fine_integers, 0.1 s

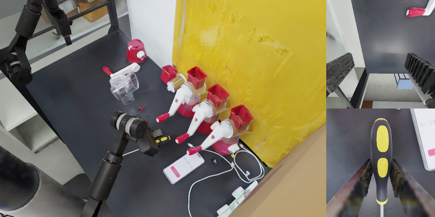R 494 -183 48, 38 -15 -91, -36 -93 0, 26. L 472 433 205, -6 2 -100, -3 -100 -2, 80. Camera 253 -499 947, 35 40 -85, 75 -66 1
49398,-18261,4829,29479,-5446,6304,2589,47190,43328,20466,-31196,390,872,8000

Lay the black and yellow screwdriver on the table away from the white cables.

48196,-17389,4876,29232,-6157,6234,0,47187,43355,20456,-31191,386,881,8000
